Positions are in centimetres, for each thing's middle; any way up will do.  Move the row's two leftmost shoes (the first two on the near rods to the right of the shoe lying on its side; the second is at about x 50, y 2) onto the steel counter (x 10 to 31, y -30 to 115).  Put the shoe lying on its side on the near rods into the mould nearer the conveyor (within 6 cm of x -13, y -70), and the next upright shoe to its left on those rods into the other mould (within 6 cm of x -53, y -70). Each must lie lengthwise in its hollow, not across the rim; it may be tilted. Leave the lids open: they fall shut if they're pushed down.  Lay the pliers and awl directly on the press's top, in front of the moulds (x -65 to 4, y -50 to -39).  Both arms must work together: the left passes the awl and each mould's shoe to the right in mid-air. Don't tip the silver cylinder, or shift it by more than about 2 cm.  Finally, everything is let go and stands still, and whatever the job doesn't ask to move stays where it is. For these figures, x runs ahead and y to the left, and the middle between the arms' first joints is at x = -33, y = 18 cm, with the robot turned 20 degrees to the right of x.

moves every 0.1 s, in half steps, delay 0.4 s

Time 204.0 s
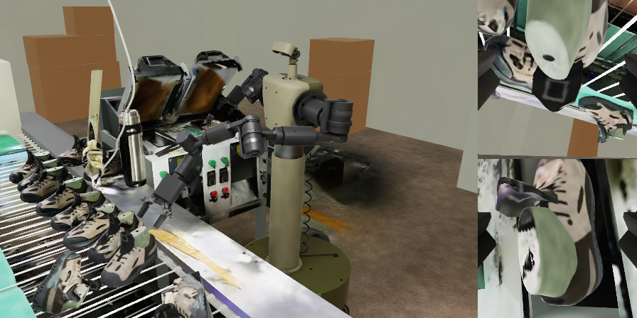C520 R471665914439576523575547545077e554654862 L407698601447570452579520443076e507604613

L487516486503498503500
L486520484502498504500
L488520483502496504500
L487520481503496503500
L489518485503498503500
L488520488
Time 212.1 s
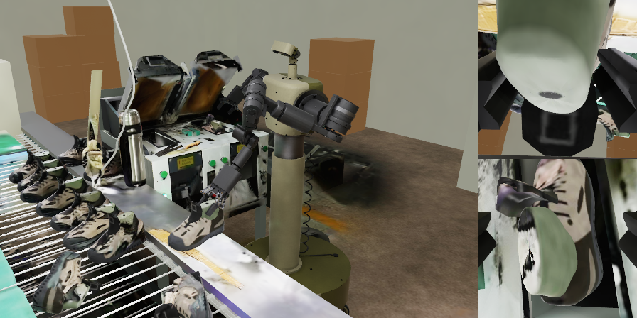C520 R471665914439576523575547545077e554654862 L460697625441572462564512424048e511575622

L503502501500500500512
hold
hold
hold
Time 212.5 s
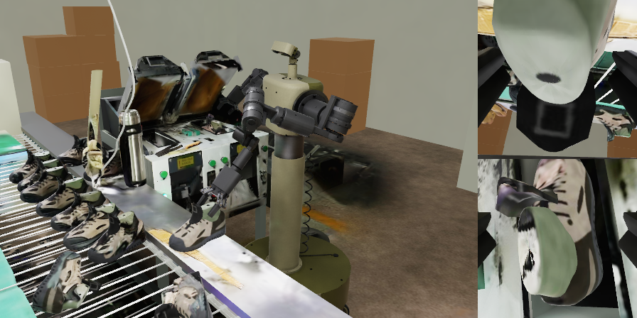C520 R471665914439576523575547545077e554654862 L459698625441571462564512424070e509580618

hold
L503490503
L506478504
L506472504e504504465
L506472504e503512457
L508478503
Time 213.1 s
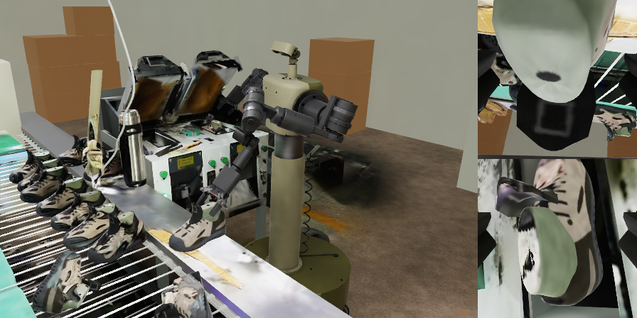C520 R471665914439576523575547545077e554654862 L459698626441571462564512424076e510580617

L506476504
L507474501
L506472504e504498479
L506472504e505502476
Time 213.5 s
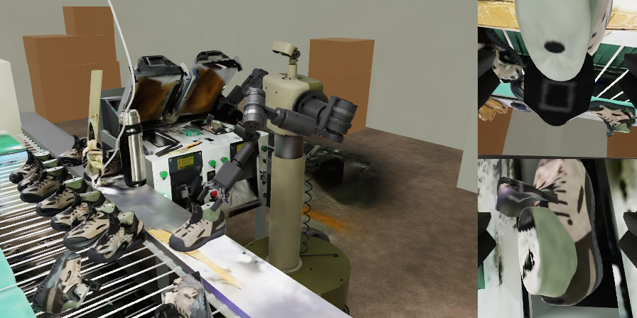C520 R471665914439576523575547545077e554654862 L461692627441571462564512424076e510579613

L508478503
L503488503
L501496502
hold
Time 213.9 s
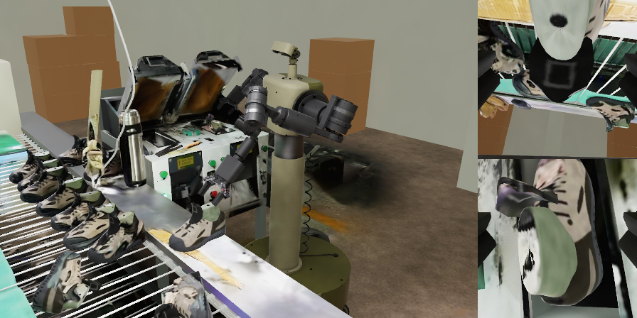C520 R471665914439576523575547545077e554654862 L462687627441571462564512424076e512577610

hold
L493494468499492498500e505500481
L478482400495478493500e517498435
L478476352496466491500e529498406
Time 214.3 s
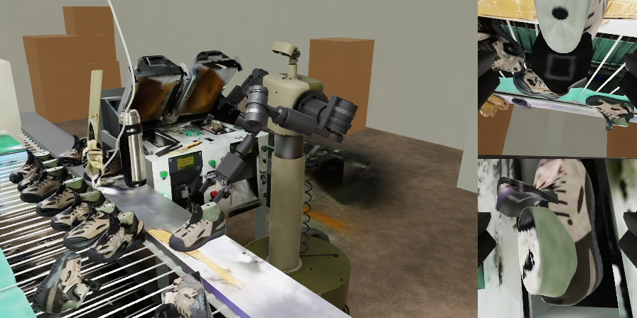C520 R471665914439576523575547545077e554654862 L463684628441571462564512424076e512576607

L491484375499470492500e527500422
L499494444500486496500e513500466
L502500490
hold
hold
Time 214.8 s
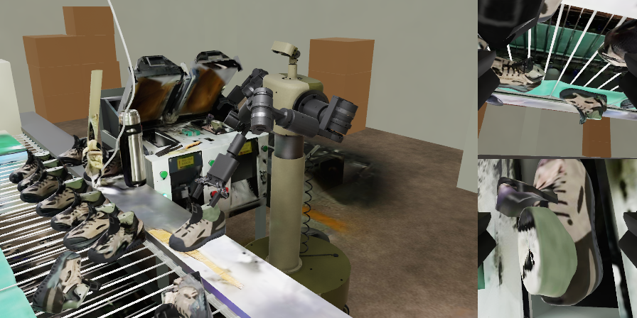C520 R471665914439576523575547545077e554654862 L459681607452572451576506435076e516576597

hold
L501506493502498499500e503502492
L505520476510490493500e509510472
L510540454520478485500e519520448
L513556435529468483500e529532428
L512564423538462483500e542542412
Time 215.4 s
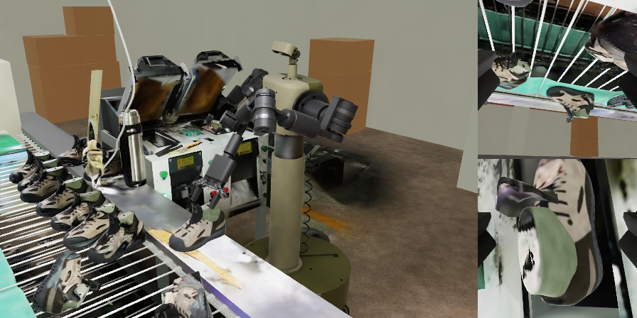C520 R471665914439576523575547545077e554654862 L459680602455573449578506438076e518577592

L506566405546458486500e558550402
L501564384550454495500e572554400
L498558357548450505500e584556404
L499548325541448515500e593558413
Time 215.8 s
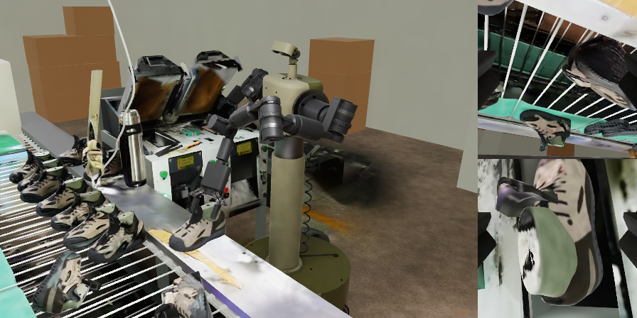C520 R471665914439576523575547545077e554654862 L461689592471585456588506453076e523581581

L511538296532448523500e600554423
L530526275520450526500e601548438
L550516272510454524500e595542452
L565508294503460521500e581532466
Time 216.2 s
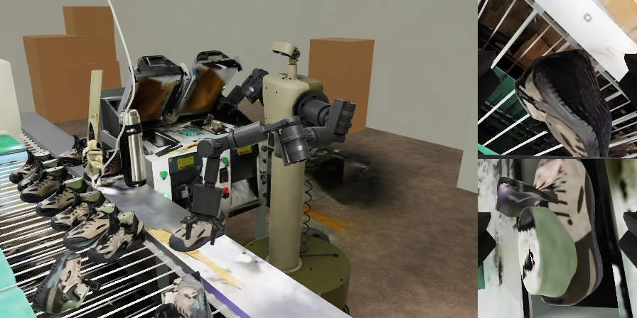C520 R471665914439576523575547545077e554654862 L460702565482597482598516488076e538592561

L564502338498468516500e564522476
L544500402498482510500e538512488
L517500464499494503500e515504495
L502500495
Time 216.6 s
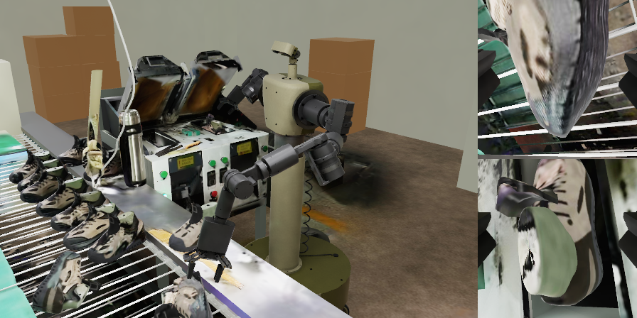C520 R471665914439576523575547545077e554654862 L468707519470594486592532523076e557602549

hold
hold
hold
L497510497498500501500
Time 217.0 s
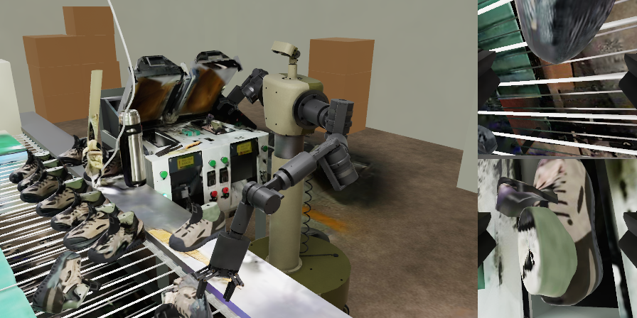C520 R471665914439576523575547545077e554654862 L475707501467592481586538533076e564604546

L492522492496500500500
L490526493
L489526494497500497500
L489526494495500498500
L489526494
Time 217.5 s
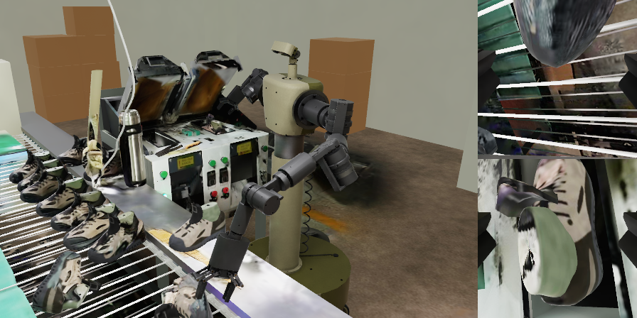C520 R471665914439576523575547545077e554654862 L474708501467592481587538533076e563605546

L490526491497500499500
L491522495497500497500
L490522498
L491522500
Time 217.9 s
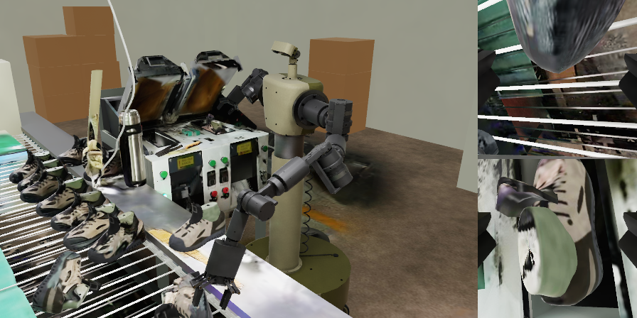C520 R471665914439576523575547545077e554654862 L472713500468592478587538531076e559608548

L492522501
L492518501
L494516501
L494514501
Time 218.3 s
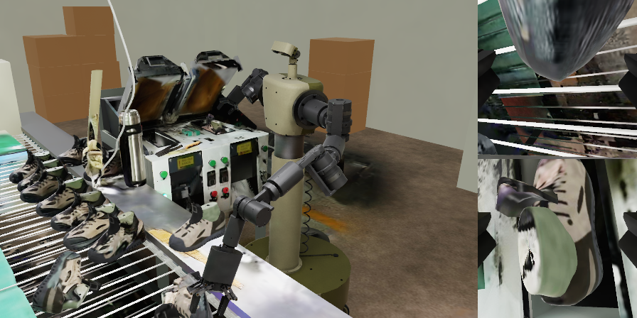C520 R471665914439576523575547545077e554654862 L470718498469592476587538530076e555612550

L494514501
L496512500
L496512500
L496510500
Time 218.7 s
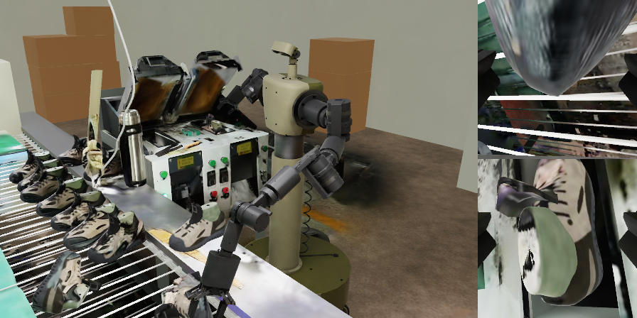C520 R471665914439576523575547545077e554654862 L469722498469592476588538530076e552615552

L496510502
L498506501
L497504503
L498502505
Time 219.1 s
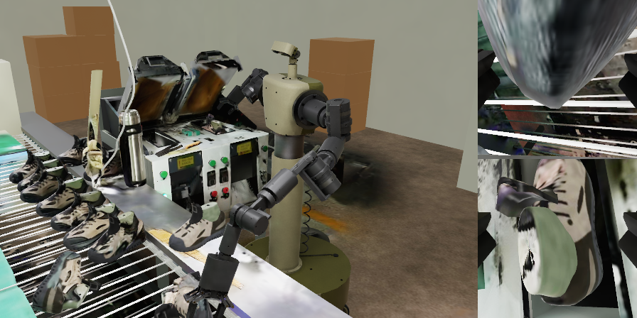C520 R471665914439576523575547545077e554654862 L467724498469592476587538530076e550617553

L498502505
L496502506
L498502505
L497502503
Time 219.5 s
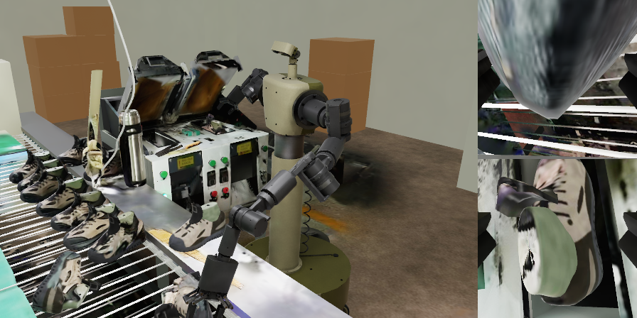C520 R471665914439576523575547545077e554654862 L467725499469592476587538530076e549619554

L497502503
L498502505
L499500503
L499500503
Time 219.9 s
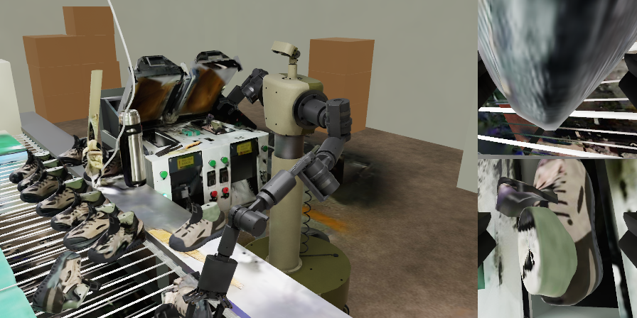C520 R471665914439576523575547545077e554654862 L466726500469592476588538530076e549618554

L498502505
L498502505
L498502505
L496502506
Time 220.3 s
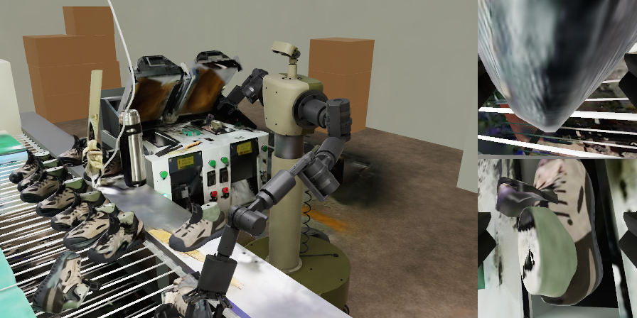C520 R471665914439576523575547545077e554654862 L466726500469592476588538530076e549618554

L497502503
L499500503500500500460
L500500504500500500460
L499500503501500502460
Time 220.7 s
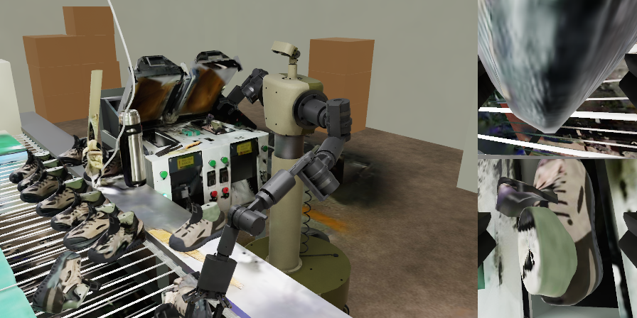C520 R471665914439576523575547545077e554654862 L466726500469592475588538530077e549618554

hold
hold
hold
hold
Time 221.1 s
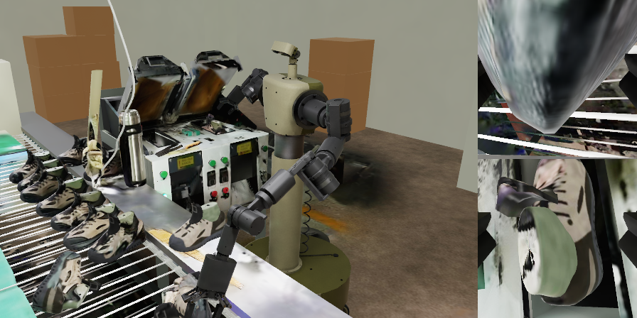C520 R471665914439576523575547545077e554654862 L466726500468592475588538530077e549618554

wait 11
L501494502495496504490
L503486501491494509490
L504482500489494509490
L504480498489496509490
L514486496492484506460
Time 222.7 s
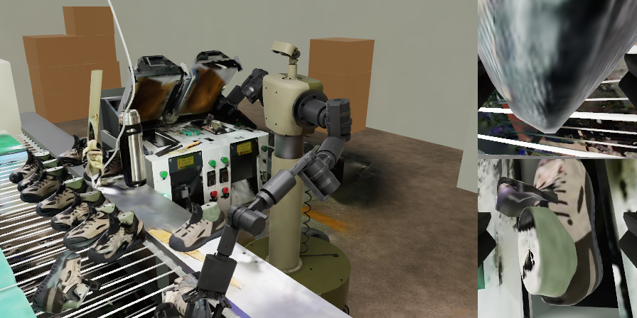C520 R471665914439576523575547545077e554654862 L466726500468591474587539529076e550617553

L522492495497470503460
L511492495499482503460
L514494496496482502460
L524494494496470502490
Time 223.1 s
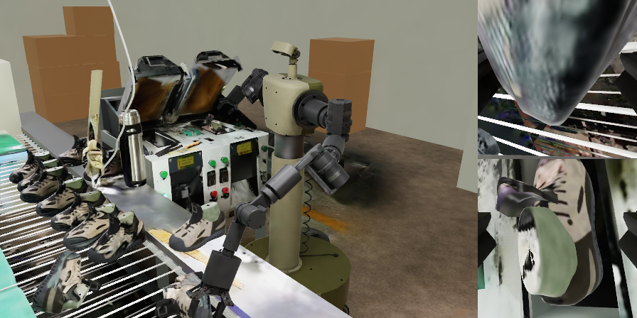C520 R471665914439576523575547545077e554654862 L468724501465587466583546532073e554610550

L514492496498482501490
L511496500498480501490
L516498502498468501490
L516496506498466501490
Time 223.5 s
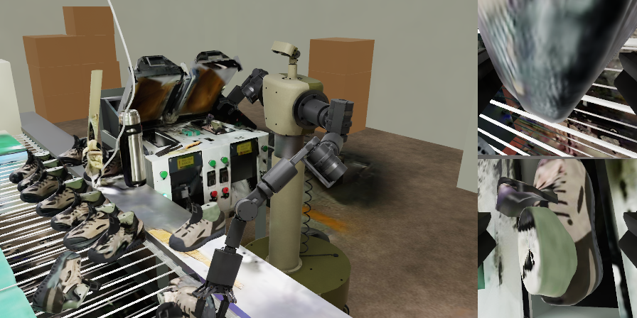C520 R471665914439576523575547545077e554654862 L473723501471586459575548547072e551605551

L515496509501466502490
L513498510500466500490
L514498511501462502490
L510500517501464502490
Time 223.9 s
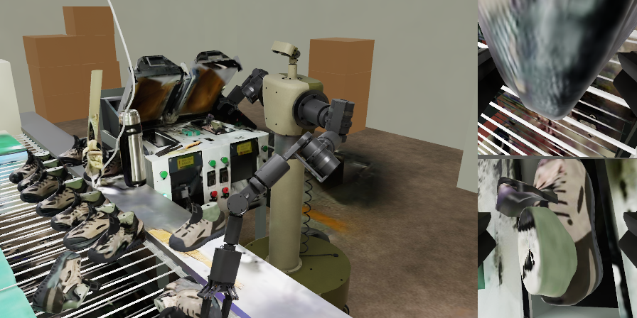C520 R471665914439576523575547545077e554654862 L477723500480585452564548559070e546602554

L505500522501464502490
L502502525501464502490
L501502526501464502490
L501504528503464501490
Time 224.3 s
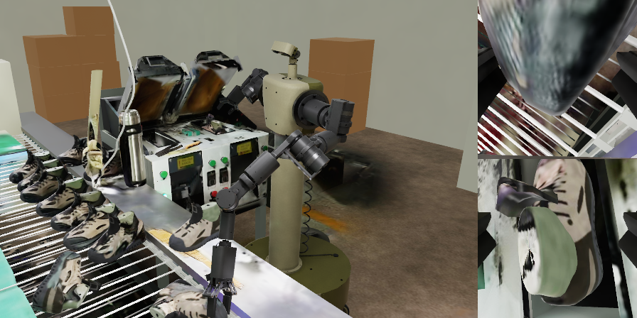C520 R471665914439576523575547545077e554654862 L480722502492585448547549574069e539602558

L500506530503464503490
L499512527509468505490
L496518526515470509490
L497516517512480508490
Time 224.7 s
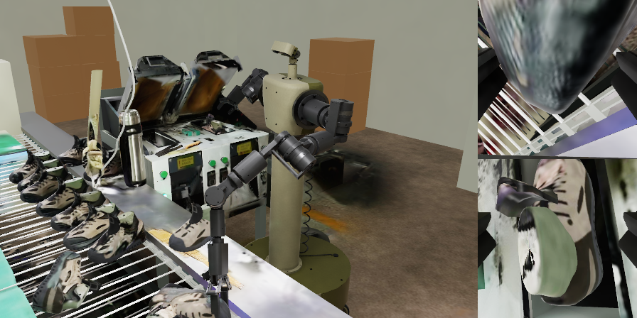C520 R471665914439576523575547545077e554654862 L481722507506585448527548583069e530605565

L500500500500500500490
L500500500500500500490
L487510506504498505460
L496500500502498504460
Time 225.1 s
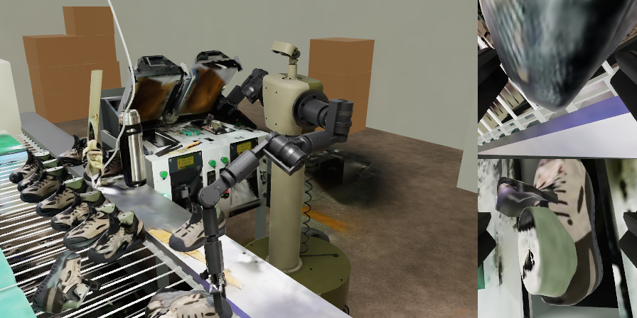C520 R471665914439576523575547545077e554654862 L482722510514588454510545589068e525607571

L492498497500496504460
L483496490500492511460
L491496491501494506460
L478500486499492513460
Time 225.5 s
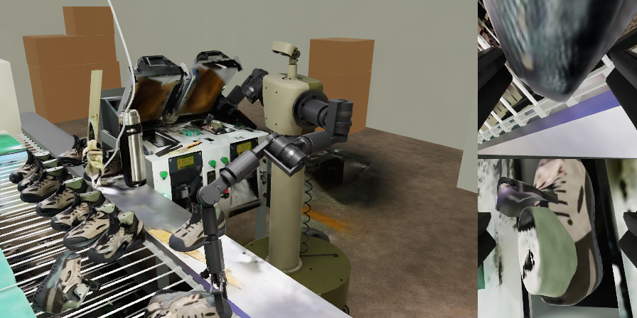C520 R471665914439576523575547545077e554654862 L483721510516588456513543590063e525608571

L490500493499492507460
L478512501501484517460
L480518513500484515460
L500500500500500500460
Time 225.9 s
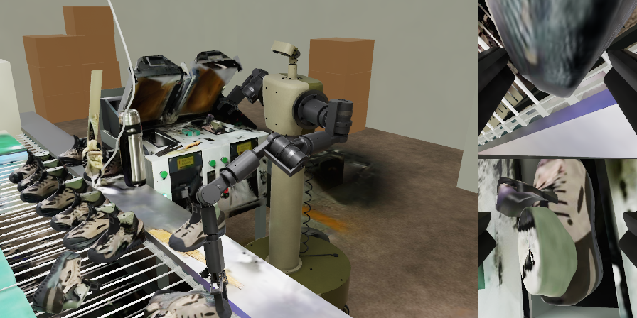C520 R471665914439576523575547545077e554654862 L484720510517588456515542590059e525608570

L500500500500500500460
L503506503500496500460
L500502500501498502460
L500500500499498503460
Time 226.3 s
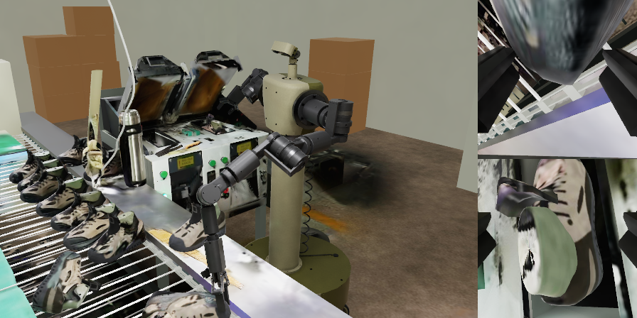C520 R471665914439576523575547545077e554654862 L485720509518588456516541590054e525608570

hold
hold
hold
L490508507501494506490
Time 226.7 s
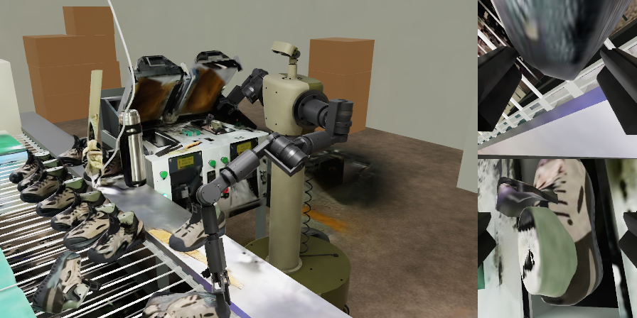C520 R471665914439576523575547545077e554654862 L485719509518588456517541590052e525608570

L483516512500490511490
L480518515499488513490
L472522517501490513490
L500500500500500500460
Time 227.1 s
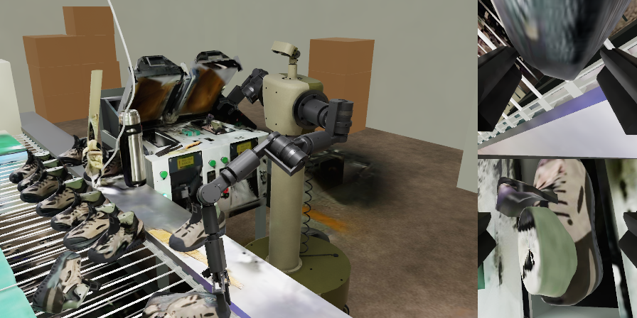C520 R471665914439576523575547545077e554654862 L485720509518588456516542590052e526607570

L500500500500500500472
L490506511504502505490
hold
L496496500
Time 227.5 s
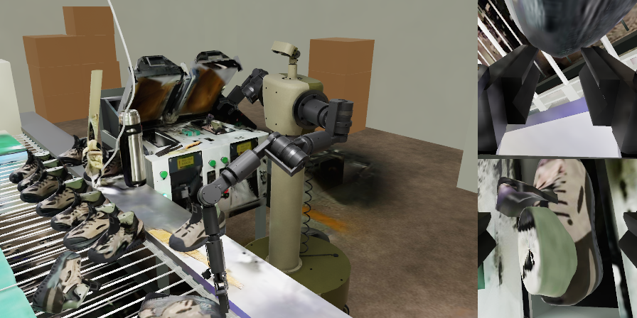C520 R471665914439576523575547545077e554654862 L486720508518588455506545589019e526607570

L496498500
hold
hold
L492506508503502501500
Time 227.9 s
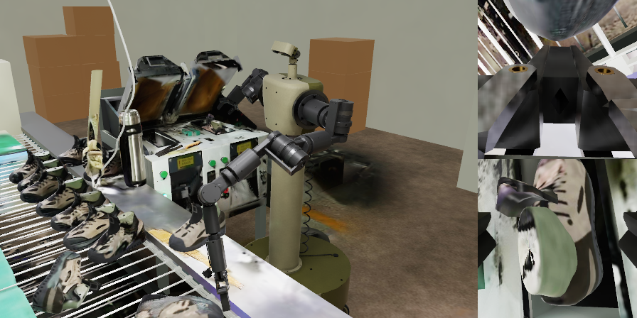C520 R471665914439576523575547545077e554654862 L486719509517588456506544590000e526606569

L482512514
L479514516504502505500
L478514519505502507500
L500500500500500500500
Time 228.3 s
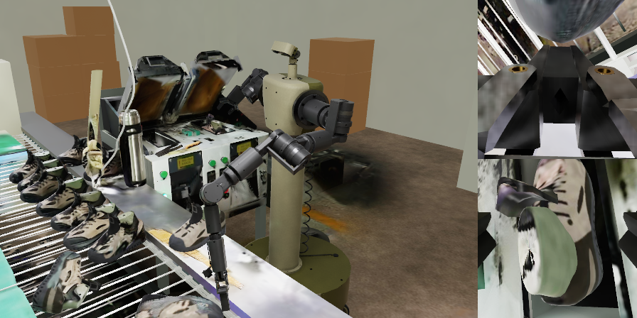C520 R471665914439576523575547545077e554654862 L485719509515589457505543590000e527605568

L500500500500500500500
L497498499
hold
L503498497e501498497
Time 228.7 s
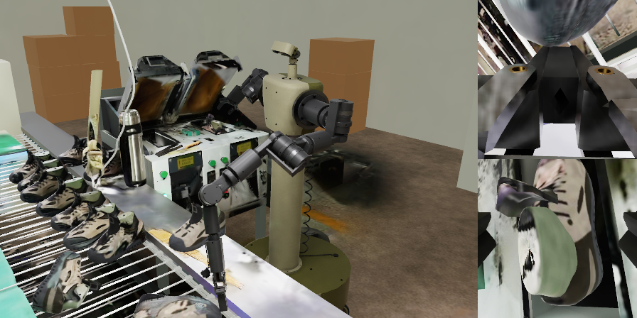C520 R471665914439576523575547545077e554654862 L484721510515589458504542590000e527606569

hold
hold
L491504509
L482508514
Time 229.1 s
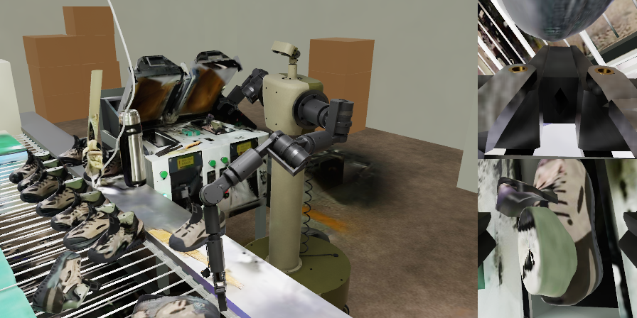C520 R471665914439576523575547545077e554654862 L484721510514590458504542591000e527606568

L486508513
L494518507500502500540
L495526504501502502540
L495520504512502512540
L495508504523502523540
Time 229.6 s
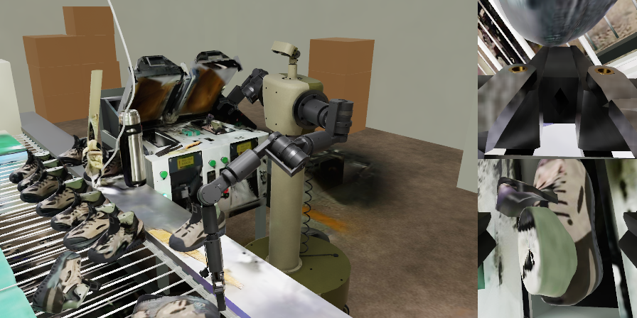C520 R471665914439576523575547545077e554654862 L483721511515589457504543590000e526607569

L494500501527502527537e567460438
L496500500526502528526e571474443
L496498500526500528512
L500500500527502527500
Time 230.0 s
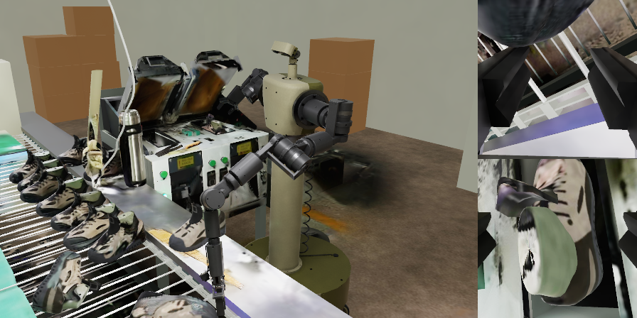C520 R471665914439576523575547545077e554654862 L482725512509592463502537593046e530608566

L502502499527500525500
L502502499527498525500
L501502502527500527500
L503504501527500525500
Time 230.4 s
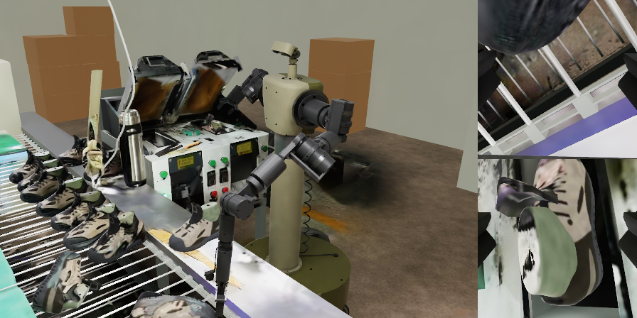C520 R471665914439576523575547545077e554654862 L480725513488598482499518598076e545605554

L496504502526500524500
L490504502524500524500
L493506503515500513460
L499504503503500503460
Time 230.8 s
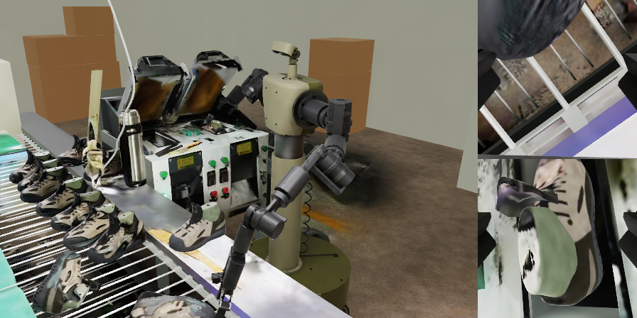C520 R471665914439576523575547545077e554654862 L479725513469595502499498600076e558612549

L498502505500502500460
L500500500500500500460
L500500500500500500468
L499500503500502500483
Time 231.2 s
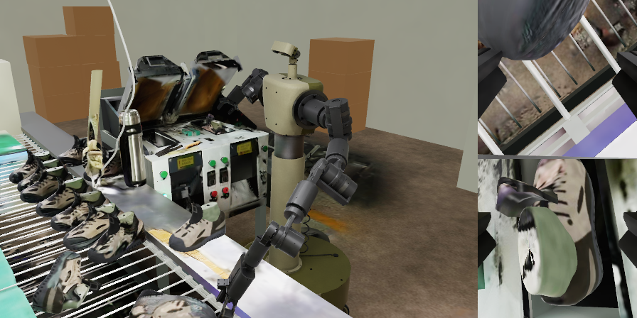C520 R471665914439576523575547545077e554654862 L479725511458590512499486599060e560623550

L500502504
hold
hold
hold
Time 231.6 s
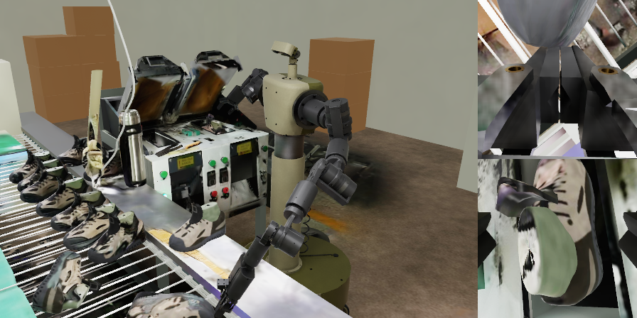C520 R471665914439576523575547545077e554654862 L479726512458590513499486599000e560623550

L502492495489506500540
L506486489480510500540
L507476482477512502540
L508480483476514500540
L505488487487508499538
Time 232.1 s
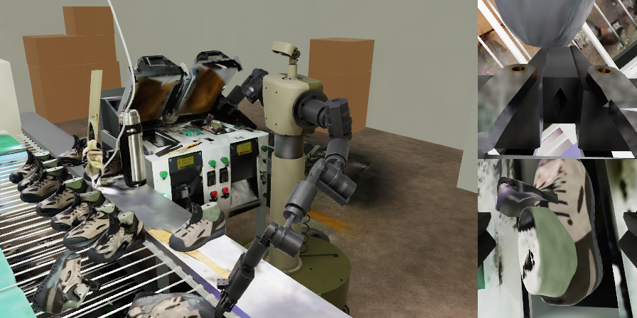C520 R471665914439576523575547545077e554654862 L479726513458590513501487599003e560622550

L502494495496502500527
L500498500500500500512
hold
hold
